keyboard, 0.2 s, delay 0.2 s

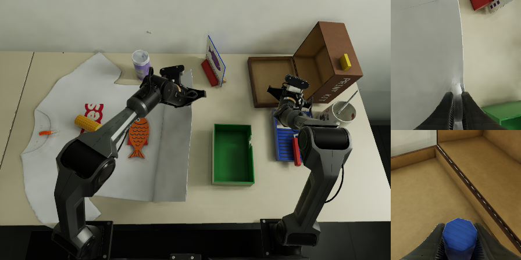R 398 829 531, 37 50 78, 90 0 -43, 28. L -4 745 426, 35 88 33, 93 -35 -5, 10. Camera 874, 3 92 39, 100 -3 0

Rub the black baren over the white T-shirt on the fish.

R> a12 r20 s3 q1 x16 L> a23 r8 w2 l2 x10
